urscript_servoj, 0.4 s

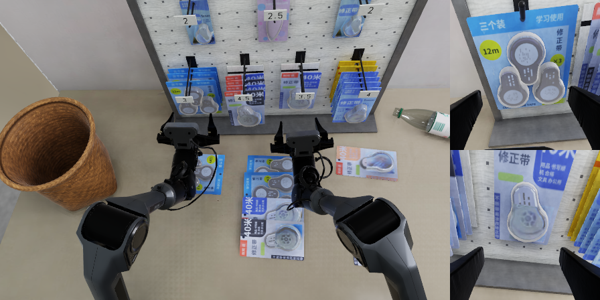R joints 37 134 -69 36 -58 -22, 529 -81 119, 99 6 -10, 7 -99 9, 88. L joints -17 113 -53 -24 -51 19, 514 211 174, 99 2 -11, 2 -100 -5, 99. Camera 4 -2 927, 48 13 -87, 8 -99 -11
servoj([0.6401, 2.3458, -1.2110, 0.6359, -1.0074, -0.3912]) # right
rq_move(29) # right
servoj([-0.3052, 1.9779, -0.9180, -0.4265, -0.8954, 0.3277]) # left
rq_move(2) # left

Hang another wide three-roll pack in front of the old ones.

servoj([0.6402, 2.0106, -0.8560, 0.3622, -0.6779, -0.4506]) # right
rq_move(28) # right
servoj([-0.2387, 1.7947, -0.8702, -0.3034, -0.4167, 0.6640]) # left
rq_move(0) # left
